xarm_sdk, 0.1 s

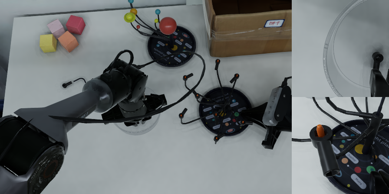R 355 -159 16, 31 79 -52, 93 -36 -1, 0. L 344 95 26, 2 1 -100, 31 -95 -1, 9. Camera 20 -23 884, 40 11 -91, 2 -99 -11
right.set_servo_cartesian([355.4, -158.9, 16.5, -179.4, -58.4, 68.2])
right.set_gripper_position(0)
left.set_servo_cartesian([344.0, 94.6, 26.4, -179.6, -1.2, 18.3])
left.set_gripper_position(81)

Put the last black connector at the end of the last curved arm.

right.set_servo_cartesian([352.5, -161.7, 12.0, -178.9, -56.8, 67.8])
left.set_servo_cartesian([343.5, 97.9, 24.2, -179.6, -1.0, 18.9])
left.set_gripper_position(70)
